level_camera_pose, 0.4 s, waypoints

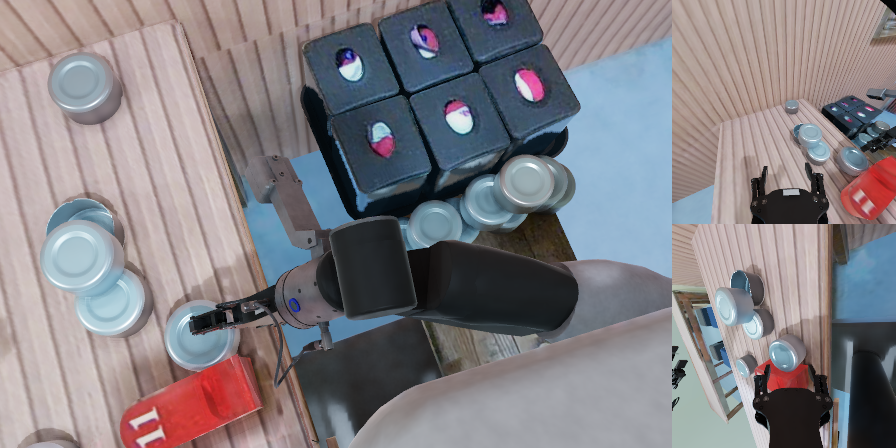R -114 781 77, -56 82 -11, 81 57 14, 69. L -386 677 9, 1 57 82, 100 3 -4, 70. Camera 862, 0 97 24, 100 0 0
R472695269444582489581557514069 L403669252501557582600503496070

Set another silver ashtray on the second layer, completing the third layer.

R471696269446584489582555517070
